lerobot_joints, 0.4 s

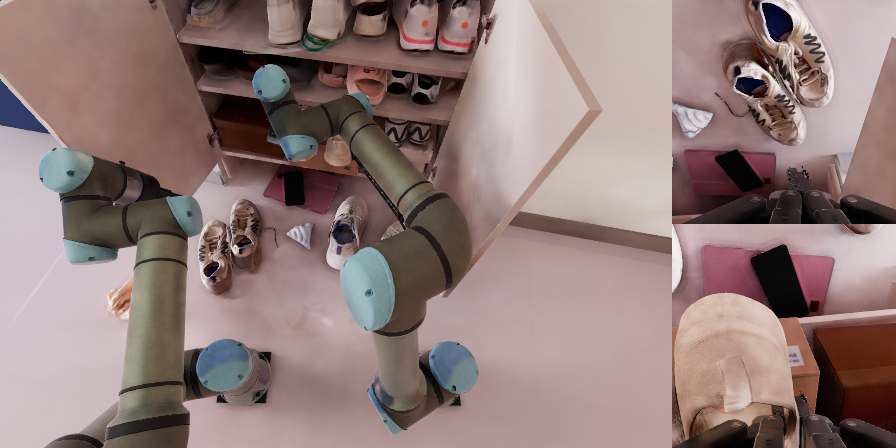R joints 118 -69 72 -120 -105 41, 634 140 355, 50 -1 -87, 24 96 12, 10. L joints -259 -118 116 -113 -104 26, 368 414 364, 45 -14 -88, 30 95 0, 0. Camera -139 7 1063, 53 0 -85, 1 -100 0
{"right_j1.pos": 118.1, "right_j2.pos": -68.8, "right_j3.pos": 71.5, "right_j4.pos": -119.8, "right_j5.pos": -104.8, "right_j6.pos": 41.3, "right_grip.pos": 11, "left_j1.pos": -258.7, "left_j2.pos": -118.5, "left_j3.pos": 116.1, "left_j4.pos": -113.1, "left_j5.pos": -103.7, "left_j6.pos": 26.2, "left_grip.pos": 0}

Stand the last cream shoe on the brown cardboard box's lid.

{"right_j1.pos": 116.6, "right_j2.pos": -66.2, "right_j3.pos": 69.4, "right_j4.pos": -120.5, "right_j5.pos": -104.1, "right_j6.pos": 39.8, "right_grip.pos": 0, "left_j1.pos": -258.7, "left_j2.pos": -118.5, "left_j3.pos": 116.1, "left_j4.pos": -113.1, "left_j5.pos": -103.7, "left_j6.pos": 26.2, "left_grip.pos": 0}
